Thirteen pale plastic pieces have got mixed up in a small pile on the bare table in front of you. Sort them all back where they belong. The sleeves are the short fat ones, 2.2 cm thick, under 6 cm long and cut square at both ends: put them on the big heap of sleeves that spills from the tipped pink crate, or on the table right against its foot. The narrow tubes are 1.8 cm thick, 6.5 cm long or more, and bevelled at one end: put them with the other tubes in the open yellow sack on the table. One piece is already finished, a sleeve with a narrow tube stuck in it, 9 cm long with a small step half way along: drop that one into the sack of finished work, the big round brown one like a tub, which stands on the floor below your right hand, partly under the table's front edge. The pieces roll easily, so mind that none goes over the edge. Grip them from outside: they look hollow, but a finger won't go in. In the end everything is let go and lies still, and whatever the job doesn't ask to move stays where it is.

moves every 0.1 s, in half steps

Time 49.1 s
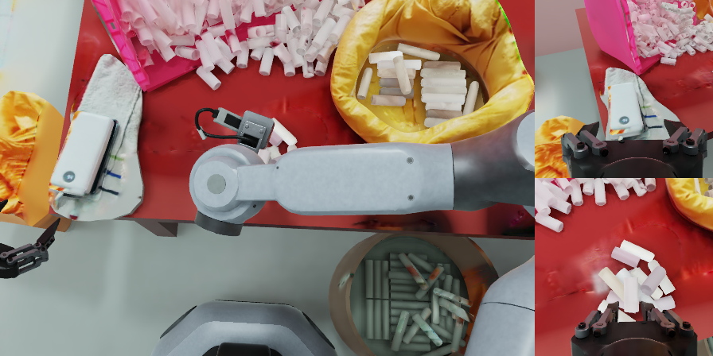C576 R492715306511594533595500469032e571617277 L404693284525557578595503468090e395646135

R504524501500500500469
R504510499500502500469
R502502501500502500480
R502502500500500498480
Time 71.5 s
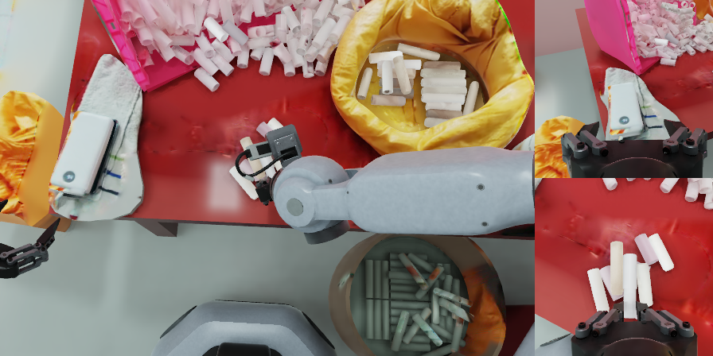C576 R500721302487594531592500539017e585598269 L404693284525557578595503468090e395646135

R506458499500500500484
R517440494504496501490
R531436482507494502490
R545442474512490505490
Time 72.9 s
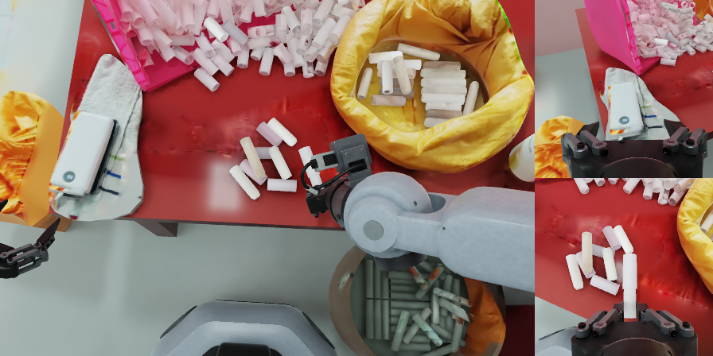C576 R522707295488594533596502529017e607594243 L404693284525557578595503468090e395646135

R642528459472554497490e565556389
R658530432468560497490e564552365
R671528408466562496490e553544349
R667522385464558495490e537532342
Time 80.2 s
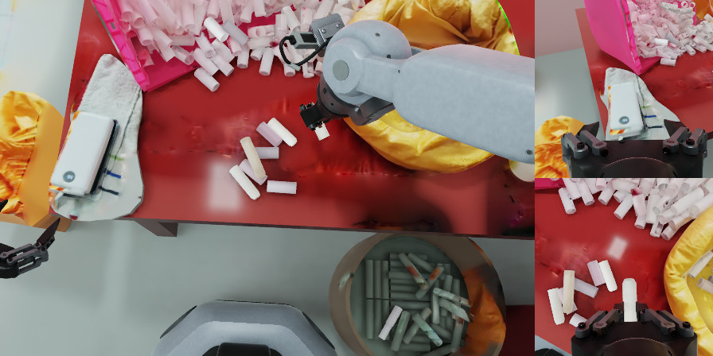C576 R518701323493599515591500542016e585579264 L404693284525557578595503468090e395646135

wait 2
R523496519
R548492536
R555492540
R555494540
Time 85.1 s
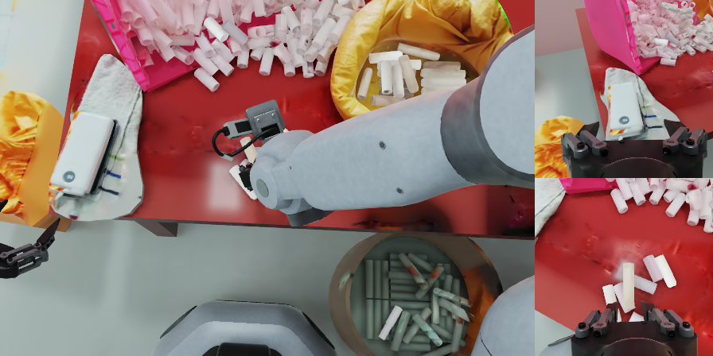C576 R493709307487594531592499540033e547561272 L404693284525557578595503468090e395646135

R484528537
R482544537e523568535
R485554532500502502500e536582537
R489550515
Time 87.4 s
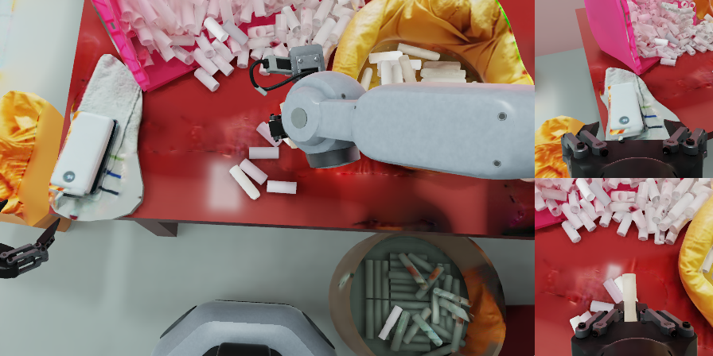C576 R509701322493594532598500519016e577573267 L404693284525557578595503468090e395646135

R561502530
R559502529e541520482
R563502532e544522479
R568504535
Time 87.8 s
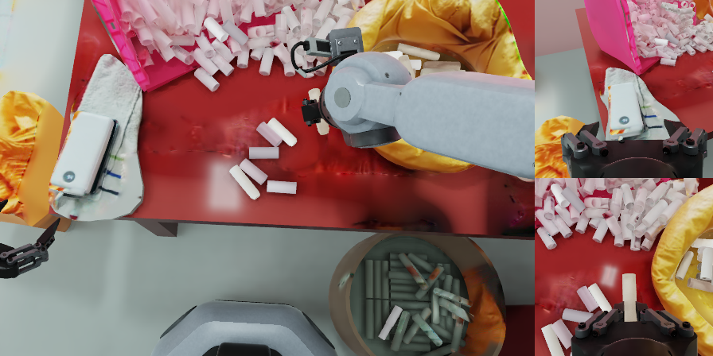C576 R521701329493594532598500519016e585575262 L404693284525557578595503468090e395646135

R540504521
R544504520
R556504525
R575504535
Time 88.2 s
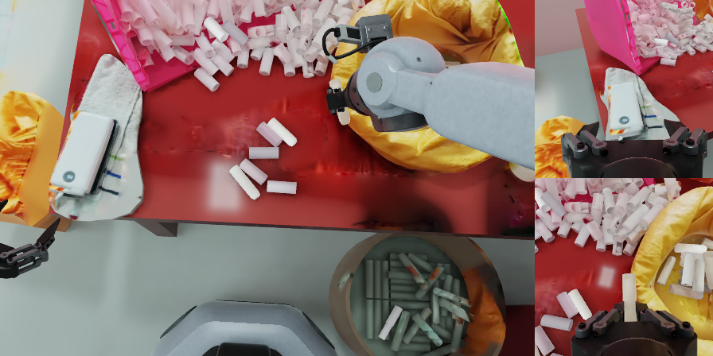C576 R531702333493594532598500519016e588576260 L404693284525557578595503468090e395646135

R545502522
R545502522e497490497
R556502527e497486497
R577502537
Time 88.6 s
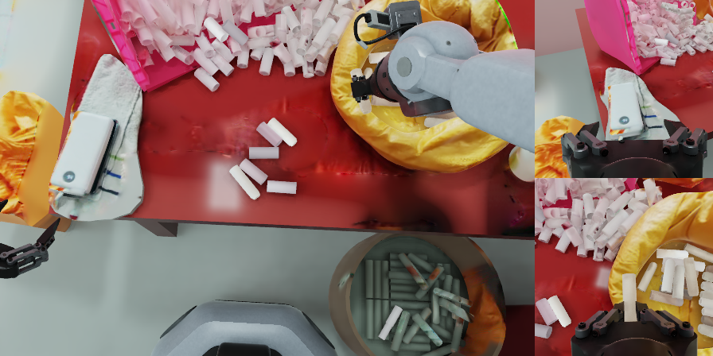C576 R540702339493594532598501519016e589575258 L404693284525557578595503468090e395646135

R548502521
R546504520
R556506525e489488505
R576506533e485486506
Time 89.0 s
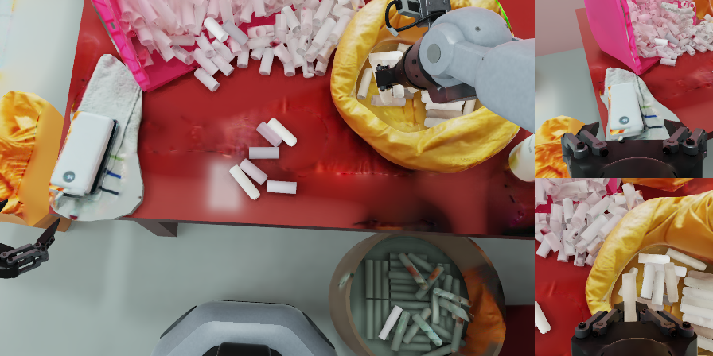C576 R550703344492594532598501519016e590575258 L404693284525557578595503468090e395646135

R551500522
R548508521
R554518526
R571526530e481506521
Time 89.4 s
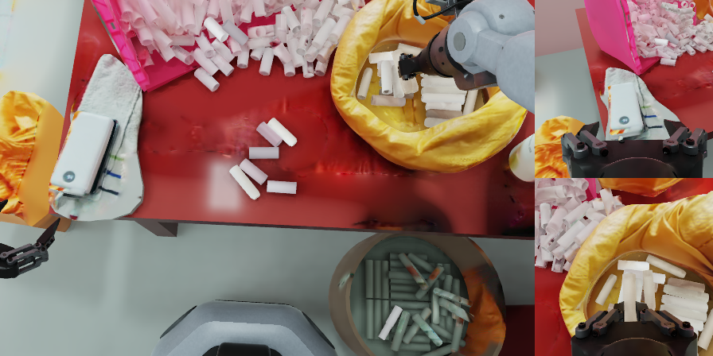C576 R560704349493594533598501519016e589576259 L404693284525557578595503468090e395646135

R562540524e472510529
R555552522
R547558515
R536554514
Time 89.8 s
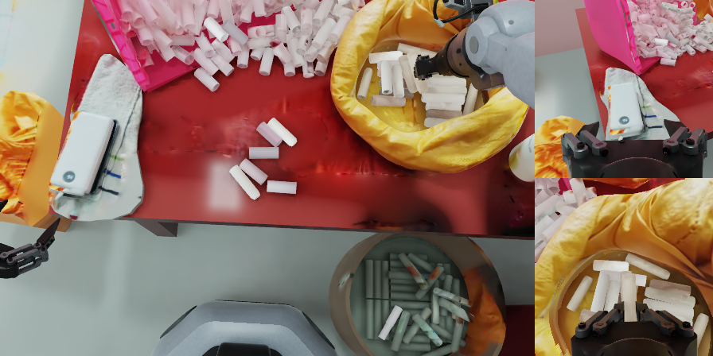C576 R569714353493594533598501518016e585581264 L404693284525557578595503468090e395646135

R528552514e478530528
R518532506500500498514e477514522
R512512499499500496509
R504480499500502498507
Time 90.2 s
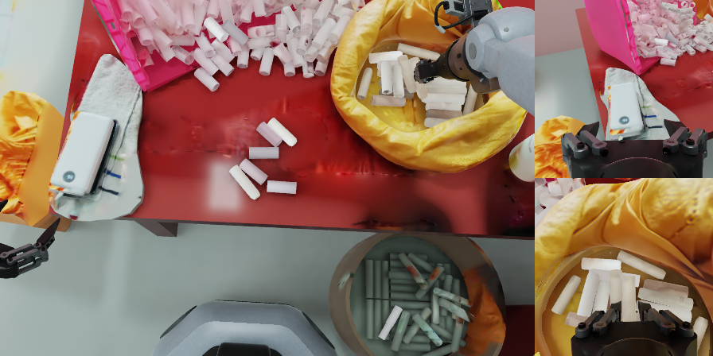C576 R572719354494594532598500518024e583582267 L404693284525557578595503468090e395646135

R499458496
R481438482500496500500
R466436463500492500500e491428473
R456444453500480500510e484430477
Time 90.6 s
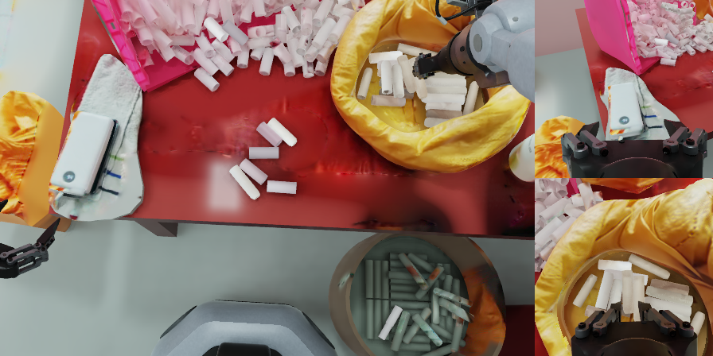C576 R566707350492594533597500523026e582572263 L404693284525557578595503468090e395646135

R453454450500470498510
R455458451498468499509
R451456452498468500500
R475474473500482500500
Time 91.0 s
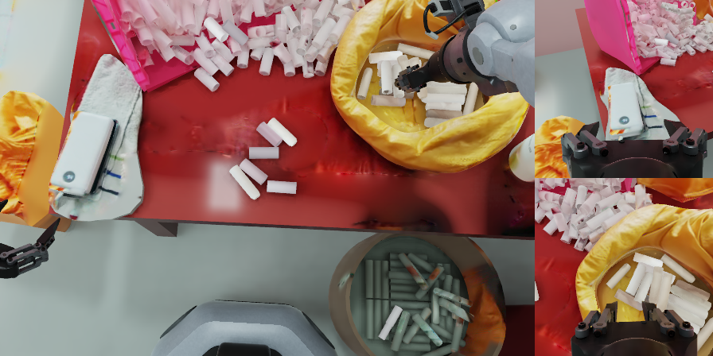C576 R557698341486594530590500544036e581563258 L404693284525557578595503468090e395646135

R495494489e489486499
R505504495e490494502
R503502497
hold
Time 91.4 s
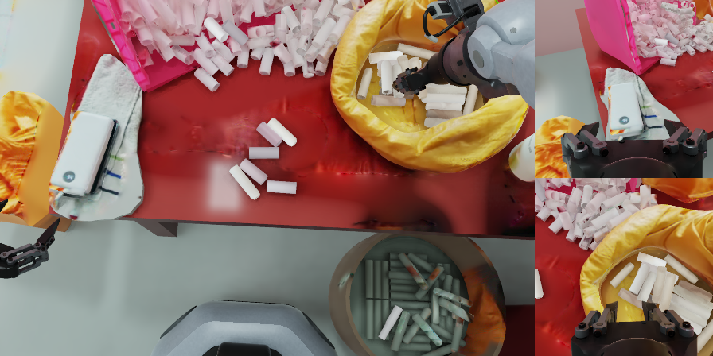C576 R556698340485594530589500545036e579561258 L404693284525557578595503468090e395646135

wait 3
R491504496501494498500e493498504
R456516488505472495500e473494515
R408530469508446490500e446488530
R370546431506426490500e425488539
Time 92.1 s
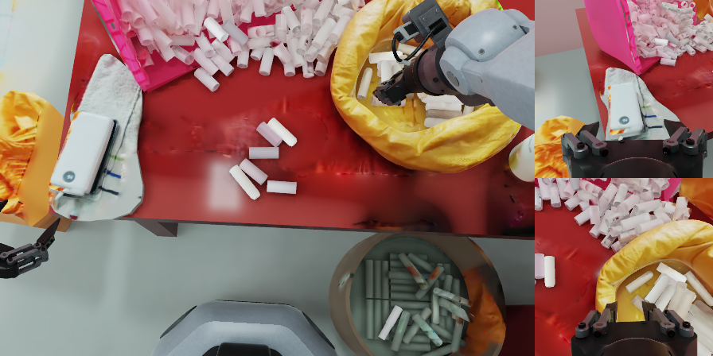C576 R544701337482593531573492568036e572560262 L404693284525557578595503468090e395646135

R349556389499412496500e411488540
R355558353492408500500e406492538
R377550337488416503500e413496530
R413538346484434504500e431498521
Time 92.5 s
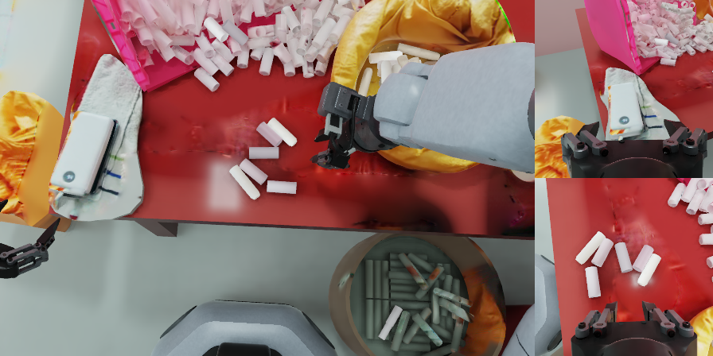C576 R515711309467594511519496598036e555558268 L404693284525557578595503468090e395646135

R453524392486460503500e456500513
R485510454494486501500e483500504
R500504490
hold
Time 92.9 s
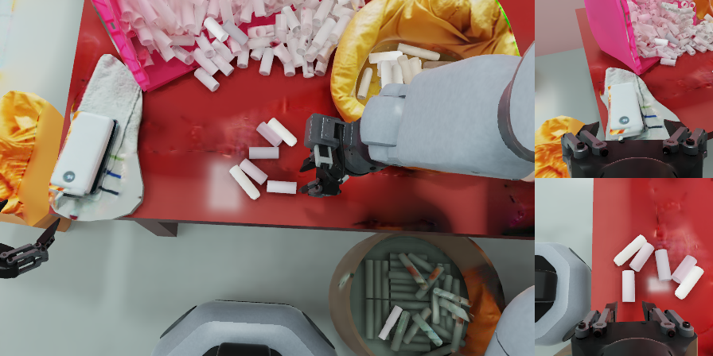C576 R511713300466594503508500600036e551559270 L404693284525557578595503468090e395646135

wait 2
R482514500
R461528501
R452544499e521550526
R461554501e538564528
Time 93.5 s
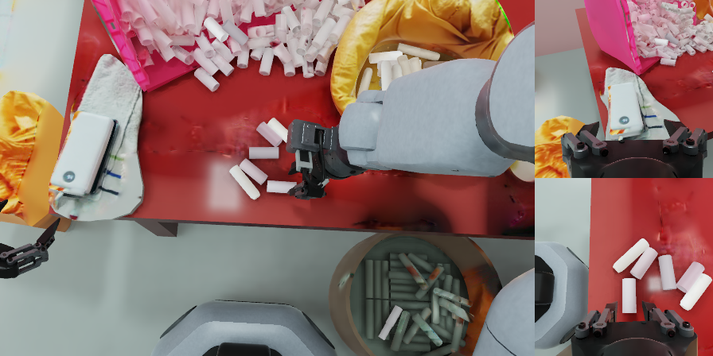C576 R506720300467594503507500600036e551564273 L404693284525557578595503468090e395646135

R476546502
R486536501
R497520503500500500464e538532503
R496506499500500500464e550524496
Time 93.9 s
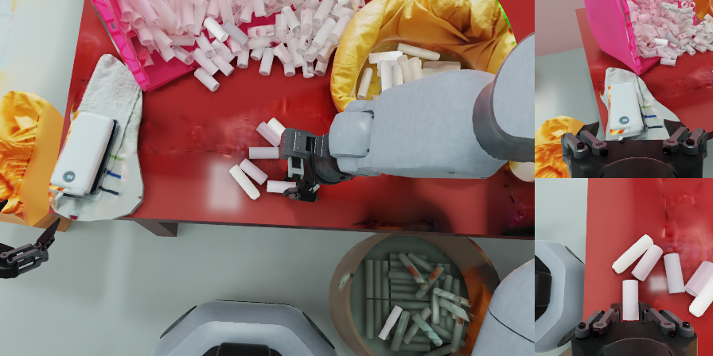C576 R505727300467594503508500600022e556572276 L404693284525557578595503468090e395646135

R490496502501502504477
R492496500500500502480
R497466505500500502480
R499434511500500502480e536464469
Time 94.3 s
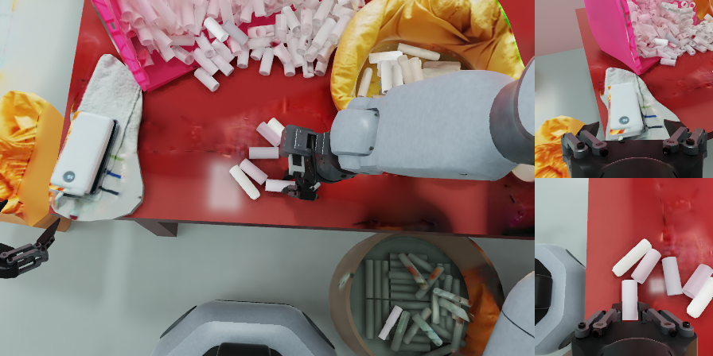C576 R504722301466594503508500600021e560571274 L404693284525557578595503468090e395646135

R505422546500508502490e543464465
R505426571501514504490
R510430592505520503490
R515434595505524503490
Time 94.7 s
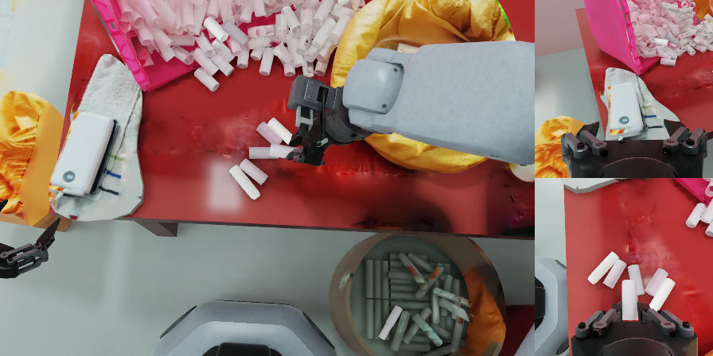C576 R507707316465593508522500598021e566565269 L404693284525557578595503468090e395646135

R508460558503514503490
R501486522
R498498499
hold
R503500528500512502490
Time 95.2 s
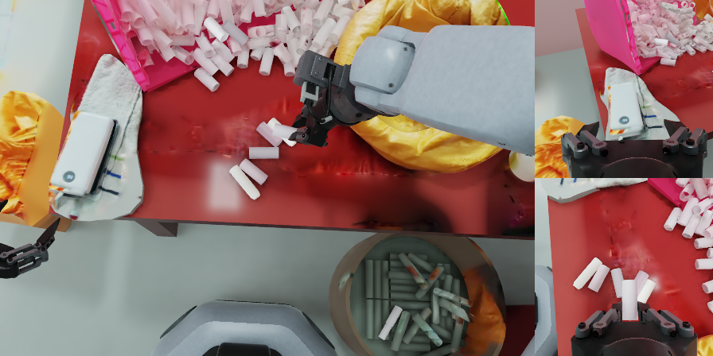C576 R507705320465593510525499597021e567564268 L404693284525557578595503468090e395646135

R509500560503524503490
R512500559505522503490
R510500559503522503490
R512502567501526506490
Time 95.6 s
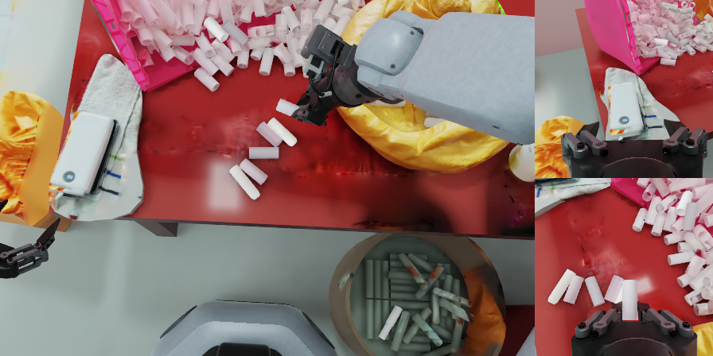C576 R509705332464592517541499591021e568568270 L404693284525557578595503468090e395646135

R512502565503524503490
R514502565503524503490
R511502569503526505490
R511502563505524503490
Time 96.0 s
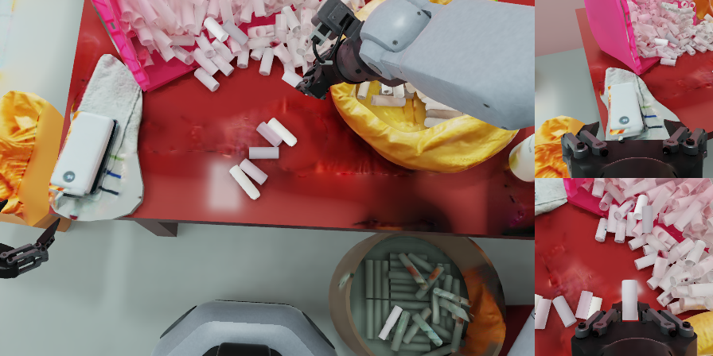C576 R512706345466590525557498582021e568573272 L404693284525557578595503468090e395646135

R511502563503524503490
R511502569503526503490
R512500565502522501490
R511500563503522503490
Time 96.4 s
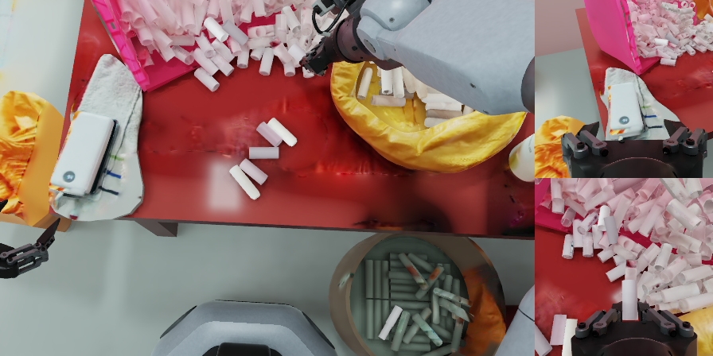C576 R514706358469589532571499571021e567578274 L404693284525557578595503468090e395646135

R513502571505526505490
R513504561503524503490
R509506562500520502490
R511508569502518501490
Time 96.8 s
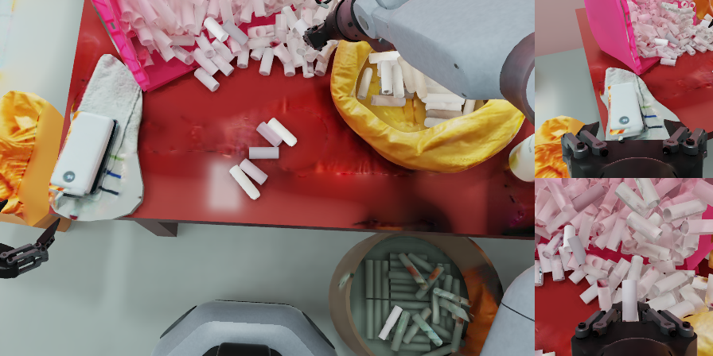C576 R516707371473588539581500558021e564584278 L404693284525557578595503468090e395646135

R512508565502514501490
R512512557502508501490
R510516555
R508514533500500500514
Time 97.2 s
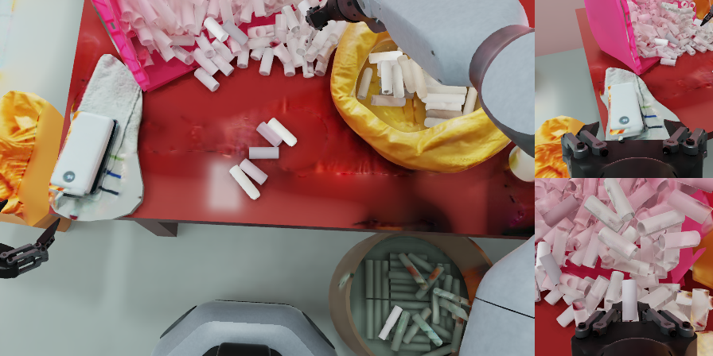C576 R518710381473587541584500555021e560591281 L404693284525557578595503468090e395646135

R505504513500500500507
R501478496500500500507
R498458482
R494448467499484496507
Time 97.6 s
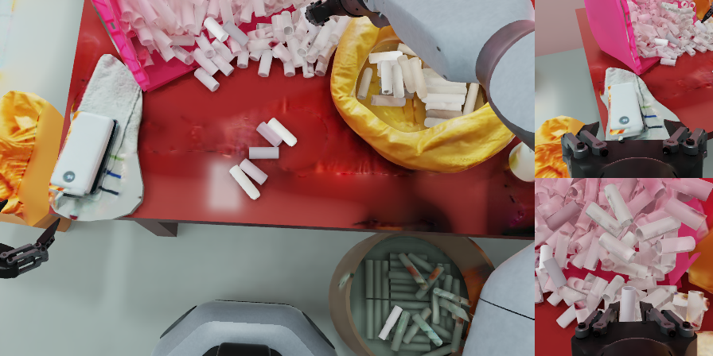C576 R518705380473588540582500557030e561588280 L404693284525557578595503468090e395646135

R486452450499470494507
R492474467499482496505
R501494489
R503504495
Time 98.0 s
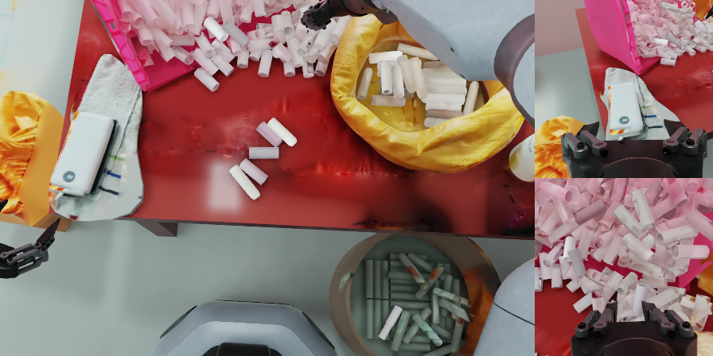C576 R516700375471588537576498565035e561582278 L404693284525557578595503468090e395646135

R504502499
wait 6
R487506482501488498500e496494499
R457522434502460491500e485476498
R425540364500430484500e468456496
